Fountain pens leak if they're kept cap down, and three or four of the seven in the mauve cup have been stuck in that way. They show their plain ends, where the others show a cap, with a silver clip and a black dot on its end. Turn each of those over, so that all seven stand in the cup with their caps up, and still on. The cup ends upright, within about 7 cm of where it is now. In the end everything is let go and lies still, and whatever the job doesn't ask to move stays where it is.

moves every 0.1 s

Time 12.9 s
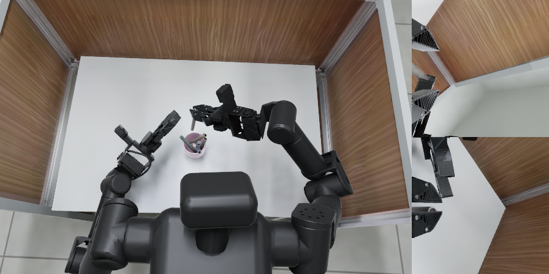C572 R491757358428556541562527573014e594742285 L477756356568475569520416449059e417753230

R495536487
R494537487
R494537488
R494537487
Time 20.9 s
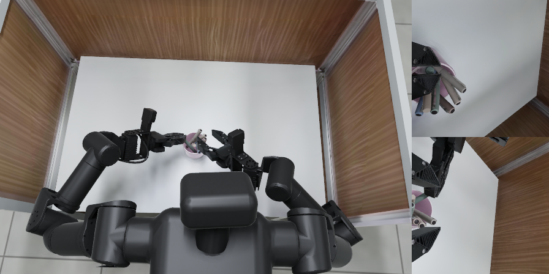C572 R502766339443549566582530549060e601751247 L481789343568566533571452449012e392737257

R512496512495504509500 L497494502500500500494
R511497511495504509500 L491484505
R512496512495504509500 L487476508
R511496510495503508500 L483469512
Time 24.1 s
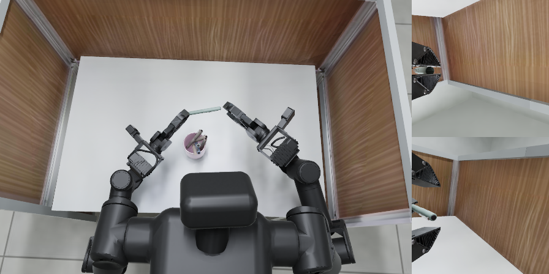C572 R520753359430520569527596500060e595754239 L485760359566481573492402481012e427757232

R502500501 L505505499498495489490e505500494
R502499501 L503505499498496491490e496498497
L502505498498497492490
L503505498499498495490
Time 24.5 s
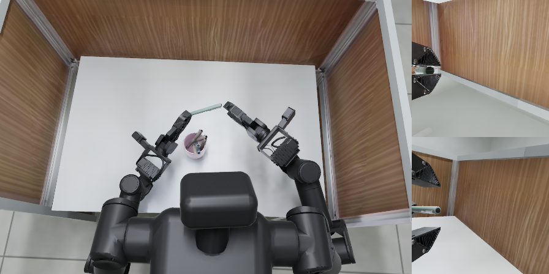C572 R520753360430520569527596500060e595754239 L486761358557473577478404482012e430758230

L500503499
L499502500
hold
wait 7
R496502502500500500495
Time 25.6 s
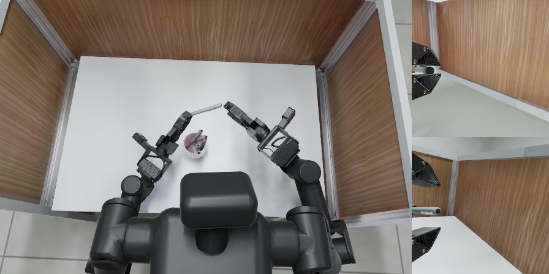C572 R520753360430520569527596500060e595754239 L486762358556473578478404482012e431758230

R492503504500500500495
R485504507500500501487
R480504509500500501489 Le485496502
R479504509500500501483 Le482496503
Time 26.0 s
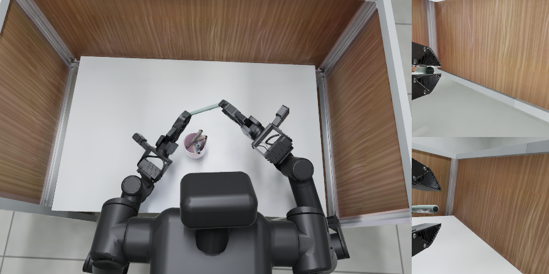C572 R516755363431520569527596499050e592755241 L486762359555472578477404482012e429757230

R481503508500499501488 L502500499
R486502505500499501483 L500497500
R490501504500500500488 L499498501
R494500502500500500470
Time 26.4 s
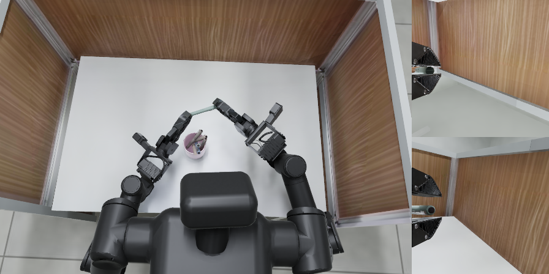C572 R511756365430520569526596499028e588757245 L486762358556473578478404482012e427757230

R496500500500500500475 Le487497503
R498500500500500500483 Le487496503
R498500500500500500493
R498499499500500500493e505498502 L501500499500500500524
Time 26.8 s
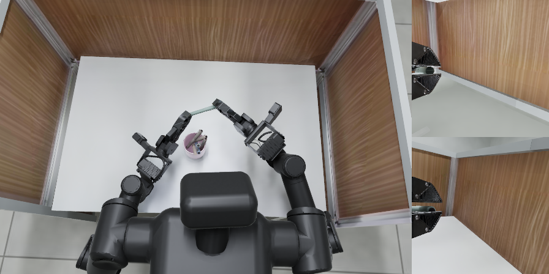C572 R510757365431520569526596499014e588757245 L486762358556473578478404482013e424756231

R498499499500500501493e505498502 L501500499500500500524
R497499499501498499490 L494502495500500500526
R496499499501498497490 L486506492499500500514
R493499499502496493490 L482508494500504501513
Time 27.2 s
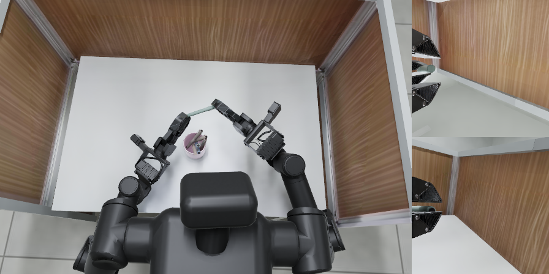C572 R509757365430521568529596500014e589756247 L484763356558472577477404483040e421755232

R488497497503493490490 L481506497501508502508
R486495498505492487490 L486502511503512505511
R485494498506491485490 L494497520504516506508
R483494497506491484490 L498493525505517505511
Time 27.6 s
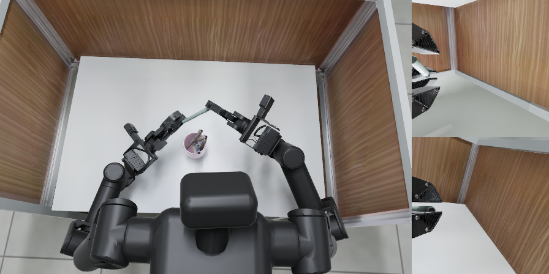C572 R504756364428532561547588509014e592754256 L480763359573473563479404483052e411752245

R484493498506491485490 L498493526504517505508
R483494497506490485490 L499494526504517505506
R484495498506490485490 L497493527505516505500
R484496498505491485490 L498495522504513505500
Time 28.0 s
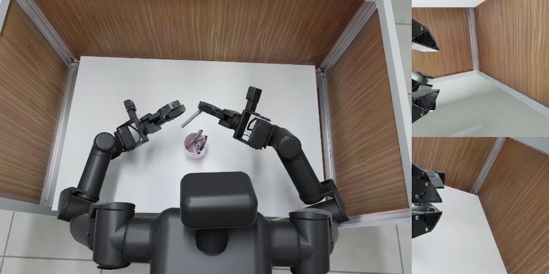C572 R498755363428542555561576521014e593752266 L481762366586474544479404483059e407748267

R484496498505491485490 L498495518503509504500
R484496497506491485490 L498498510501504502500
R484496497506491485490 L498499506
R484497497505490485490
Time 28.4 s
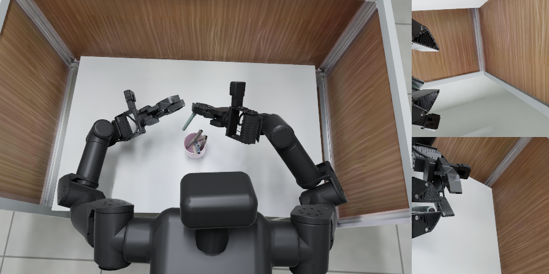C572 R492755361433556549574557536014e591746281 L481760371590476536481403483059e408744277

R484497497505490485490
R486497498505491485490
R488497498504492487490
R491498499503494491490
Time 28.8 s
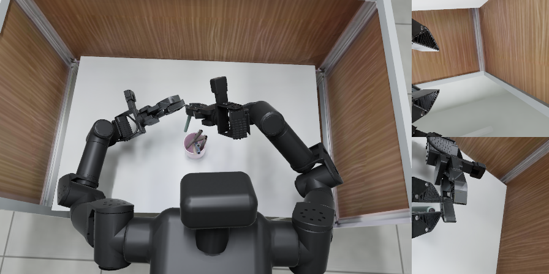C572 R487754361440565545579540548014e587740292 L481761371590476536481403483059e408744277

R493499499503496492490e491492514
R494501498503496492490
R493500497502495492490
R495500499502495493490
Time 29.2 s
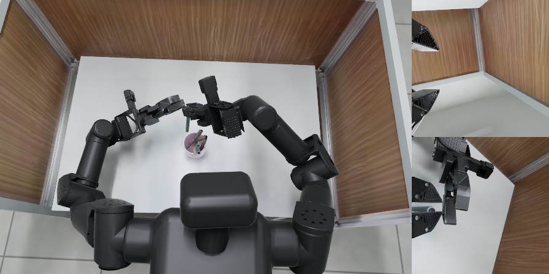C572 R485754360444570544579529554014e583737298 L480761371590476537481403483059e408744277

R495500499502496493490
R496501499502496493490
R497501499501497496490
hold
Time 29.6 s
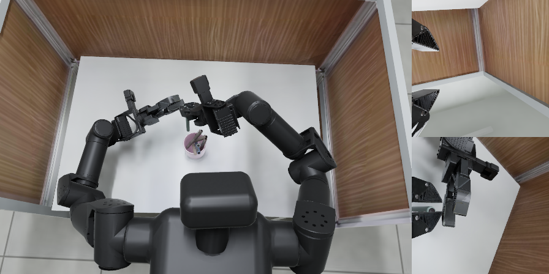C572 R483753360447573544578521558014e581733302 L480761371590476537481403483059e408744277

R501502500
R501502499
R501502499
hold
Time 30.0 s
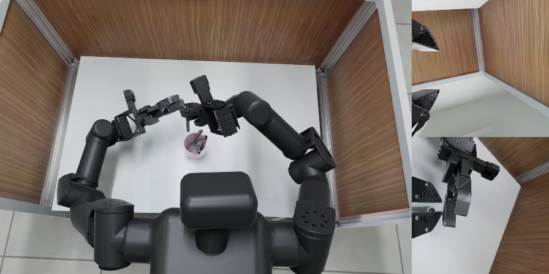C572 R483754360448573543578522558014e581733301 L480761371590476537481403483059e408744277

hold
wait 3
R500502496501500500490
R500505492503500500490
R500516487503500500490
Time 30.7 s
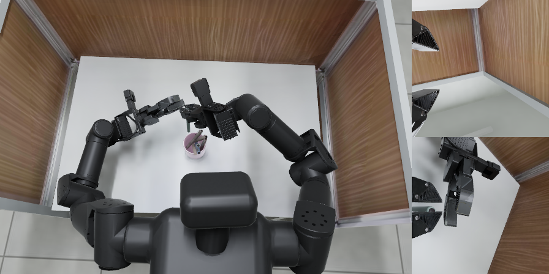C572 R484755358448572546579520558014e582735299 L480761371590476537481403483059e408744277

R499525483503500500490
R499533483
R499536484
R500538486
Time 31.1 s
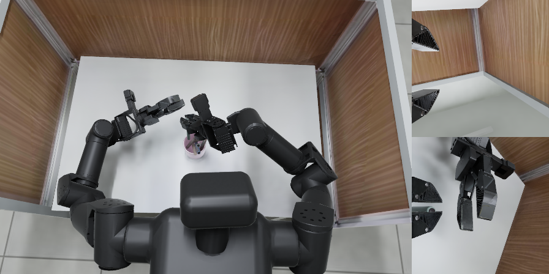C572 R483767353448571548579518559014e584742291 L480761371590476537481403483059e408744277

R500538486
R500537486
R500536486
R500530488
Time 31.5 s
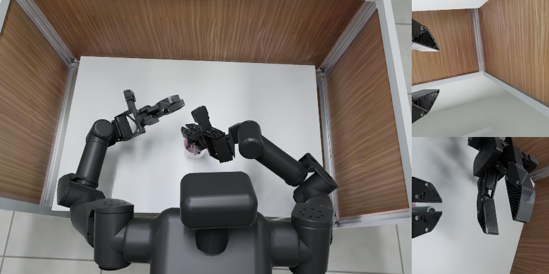C572 R483781349448571548579518559014e586747284 L480761371590476537481403483059e408744277

R500526489
R500518493
R500515494
R501509497499500500515
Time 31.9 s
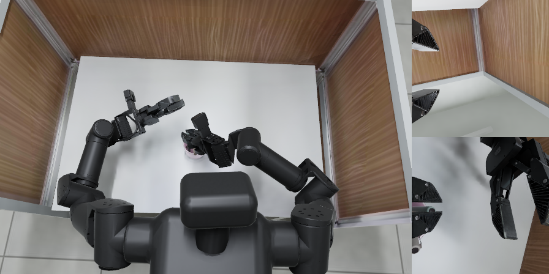C572 R483787347448571548579518559014e587748281 L480761371590476537481403483059e408744277

R501505498499500500515
R501502499500500500513
R500502500500500500505
R502495500
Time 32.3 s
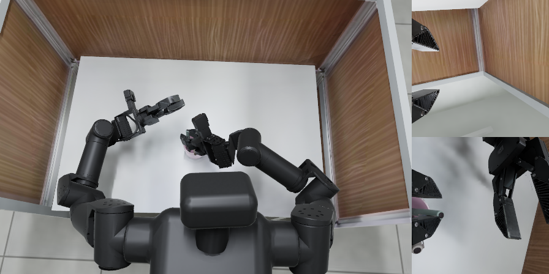C572 R483788346448571547578519559028e588748281 L480761371590476537481403483059e408744277

R503487500
R505477500502498498500
R507472498503496497500
R507479493505492493500
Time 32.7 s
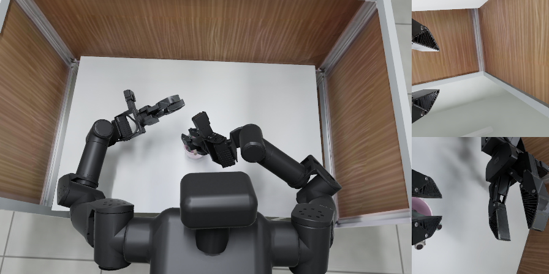C572 R485780344448573545576515563028e588746283 L480761371590476537481403483059e408744277

R507489489507489490500e500493511
R504495484508487489500e499493511
R503497482508486489500
R503498482508485488505
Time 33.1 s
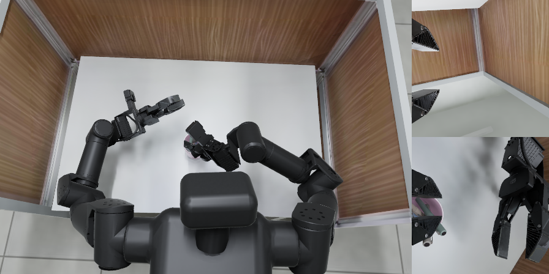C572 R487779338452576544564497577028e588742288 L480761371590476537481403483059e408744277

R504498484508486487505
R503498485508486487508
R501497484508485488506e500477525
R502498485508485488509e501472527
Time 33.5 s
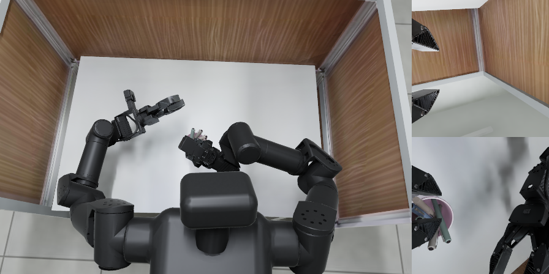C572 R489778331457580542545479586036e587737296 L480761371590476537481403483059e408744277

R505498488509485487507
R504499488509485487509
R501498488508485488507
R501499488508485488509e489469526
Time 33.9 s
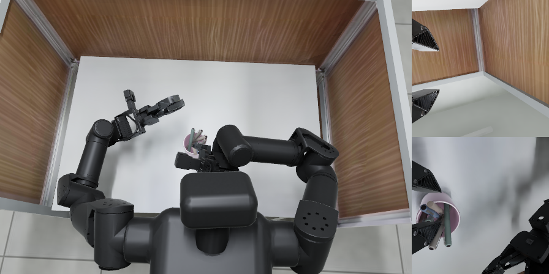C572 R490778325463583543522463590046e584729304 L480761371590476537481403483059e408744277

R501499491508487489507e490465527
R503498496506491492505
R501498496505492493507
R501499495505491492505
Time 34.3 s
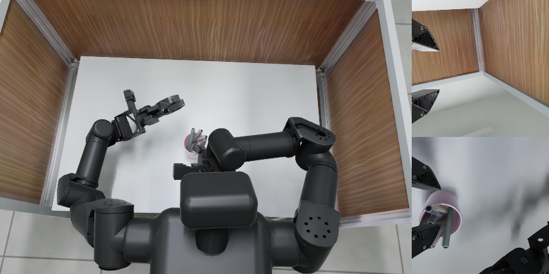C572 R491778323468584544504455589054e580719311 L480761371590476537481403483059e408744277

R500500495505490492500e486470517
R501499496506489491506e483463519
R502497497508486488505
R500498498506491492500
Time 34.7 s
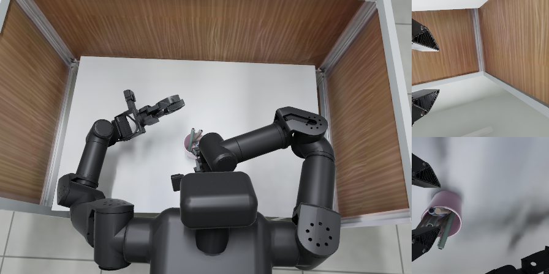C572 R492778320472584546484449585059e573708317 L480761371590476537481403483059e408744277

R499499500504494495500
R501500500504494494500e487473508
R500500499503495496500e490475507
R500498503502498499500
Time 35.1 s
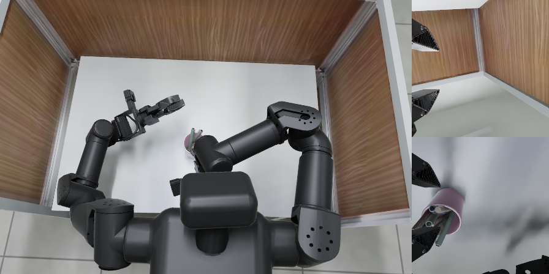C572 R492778320474584547476447581060e569702319 L480761371590476537481403483059e408744277

hold
hold
hold
hold
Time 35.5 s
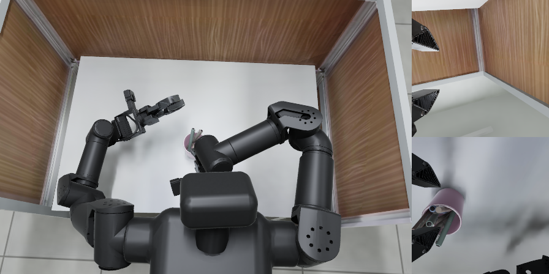C572 R492778320474584547476447581060e569702319 L480761371590476537481403483059e408744277

R499505502500497498479
R498510505500494497479
R496518509500490495471
R495524510500488494481e495487503
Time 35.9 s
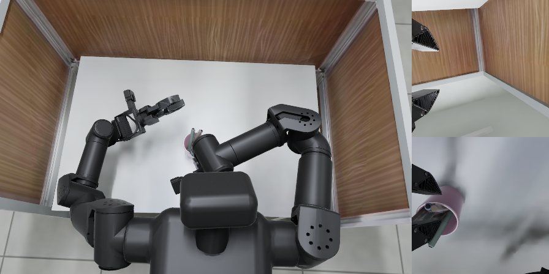C572 R490783323473586544465449578035e569704319 L480761371590476537481403483059e408744277

R496523507500493496488e492474506
R500517512502496497500
R501513510
R501510506
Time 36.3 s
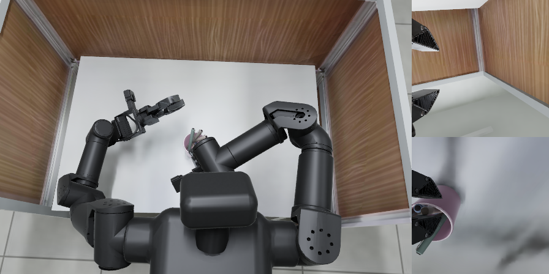C572 R489790327473586543460449576027e567698320 L480761371590476537481403483059e408744277

R500506503500500499480e493490502
R500503502500500499480e493488502
R500499504501500499485
R501500502501500500495
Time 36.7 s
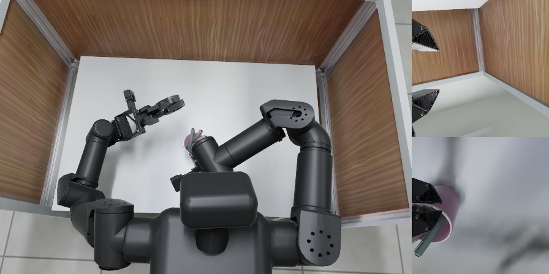C572 R489791327474586543460450576012e566695321 L480761371590476537481403483059e408744277

R501497499501500500495
R501493496500500500495
R501483490e498488501
R502475486e496482502
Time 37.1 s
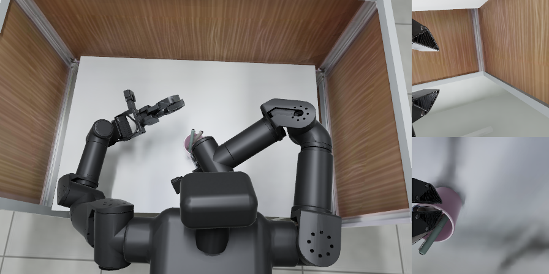C572 R490787324474587543460450577012e565693321 L480761371590476537481403483059e408744277

R501469485
R501467484
R500476489
R500476489e492470500
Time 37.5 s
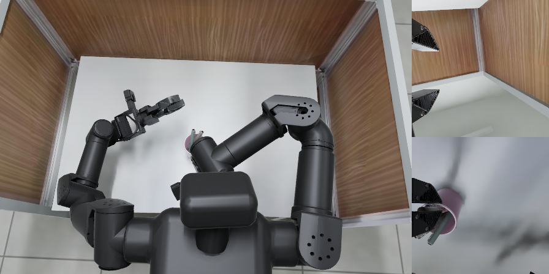C572 R491777319474586543460450577012e565688321 L480761371590476537481403483059e408744277

R502471484e491463499
R502475490
R501475490
R502472485
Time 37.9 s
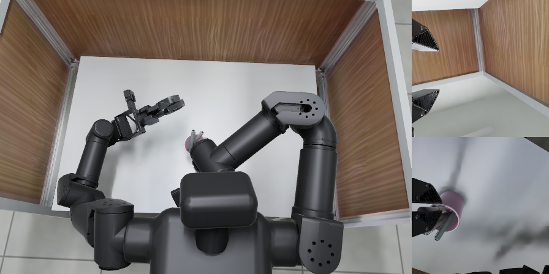C572 R493768313475587543460450577012e562676321 L480761371590476537481403483059e408744277

R500476489
R501479497504498502490
R505479500506497503490
R508485513511494505490
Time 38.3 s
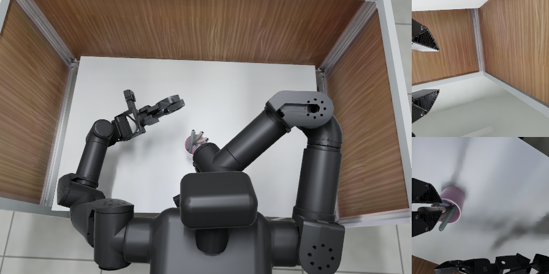C572 R494758311469582548459444572012e565669319 L480761371590476537481403483059e408744277

R509492524514492506490
R513501527514492506490
R513504528515492507490
R515507526514492507490e542515494
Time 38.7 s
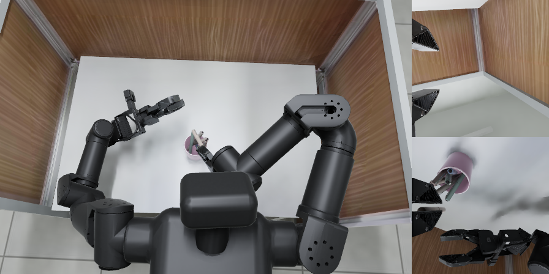C572 R496756324454565561459424550012e578676319 L480761371590476537481403483059e408744277

R515508525514492507490e539499490
R517507526515491506490
R519510525515492505490
R519510525515492505490
